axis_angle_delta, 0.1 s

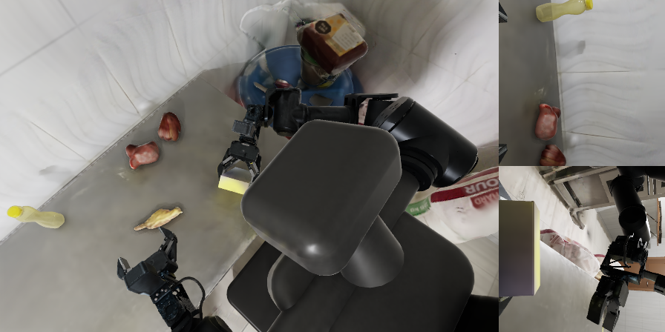R 271 -44 150, -38 86 -34, 92 39 -5, 80. L 356 228 170, 95 -15 -26, -16 -99 0, 107. Camera 94 105 833, 25 -30 -92, -76 -65 0

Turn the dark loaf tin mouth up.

right position: 0.8 0.9 0.2; rotation: 0.93 0.34 0.11 14.4; gripper: 3.9
